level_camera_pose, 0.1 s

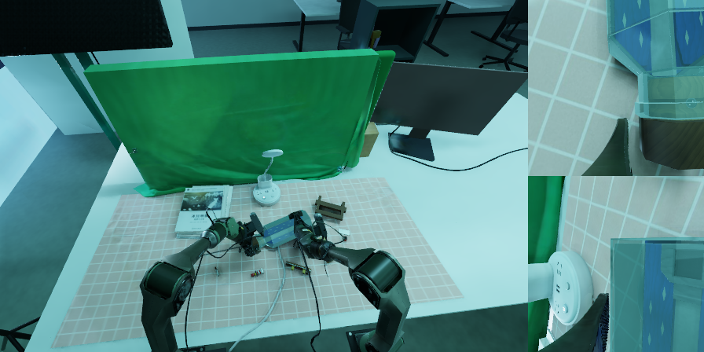R 130 862 478, -6 69 73, 31 71 -64, 100. L -55 860 402, 39 91 17, 41 -1 -91, 71. Camera 916, -1 75 66, 100 2 0
R533716369494569573531571436100 L486715350539591517541499409071

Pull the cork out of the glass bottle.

R533716370493569572530571436100 L486716350539591518542500409061
